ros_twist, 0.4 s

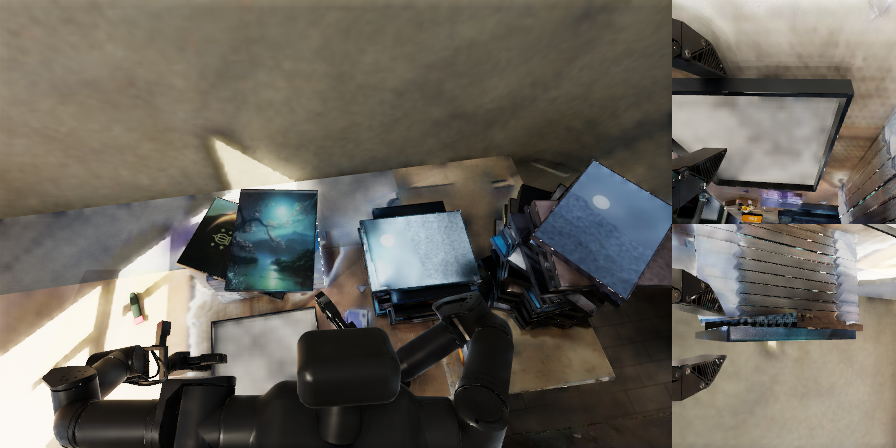R 342 52 250, 80 60 1, 0 -1 100, 42. L 194 376 41, 14 -74 -66, 12 -64 76, 75. Camera -12 12 1349, 48 0 -88, 1 -100 1

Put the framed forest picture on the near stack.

right_twist: {linear: {x: -0.002, y: 0.000, z: 0.002}, angular: {x: 0.00, y: -0.01, z: 0.00}}
right_gripper: {position: 0.043}
left_twist: {linear: {x: -0.007, y: 0.038, z: 0.131}, angular: {x: 0.00, y: 0.00, z: 0.00}}
left_gripper: {position: 0.076}
